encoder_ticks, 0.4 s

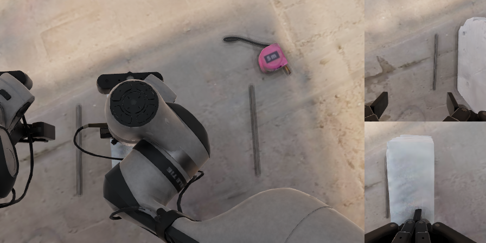R joints -1 14 36 -117 -5 134 42, 494 117 210, 3 11 -99, -9 -99 -12, 0. L joints 9 -3 1 -125 0 122 16, 512 327 271, -1 0 -100, -11 -99 0, 89. Camera 351 31 1180, 16 -3 -99, -17 -99 0
2042,2212,2457,712,1990,3574,2527,0,2150,2013,2061,622,2049,3433,2226,89

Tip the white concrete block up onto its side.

2092,2266,2436,782,1929,3507,2600,0,2150,2013,2061,622,2049,3433,2226,89
